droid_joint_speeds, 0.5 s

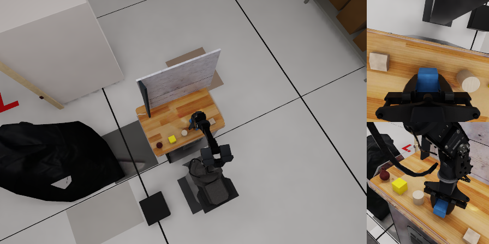R joints -16 0 44 1 43 -28, 229 -61 35, -1 1 -100, -19 98 1, 30. Camera -10 154 1151, 24 -14 -96, -44 -90 2

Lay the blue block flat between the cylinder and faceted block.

[-0.07, -0.02, 0.14, -0.01, -0.12, 0.20, 1.00]
